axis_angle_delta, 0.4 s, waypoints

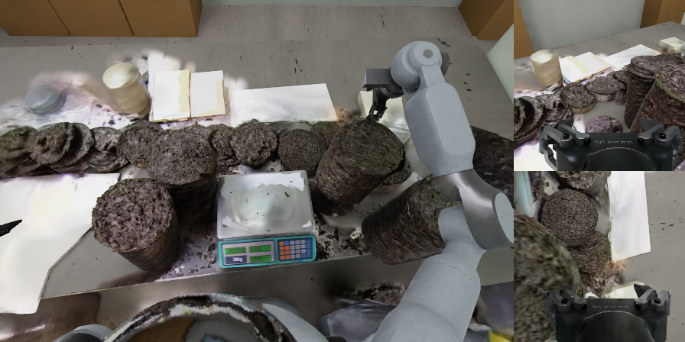R 696 -375 396, 43 -2 -90, 90 -3 43, 89. L 303 587 446, 71 -39 -58, -48 -87 0, 102. Camera 69 -27 1097, 47 1 -88, 1 -100 0

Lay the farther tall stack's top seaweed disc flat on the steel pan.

right position: -4.0 0.3 -0.1; rotation: -0.21 0.66 0.72 0.4; gripper: 9.0
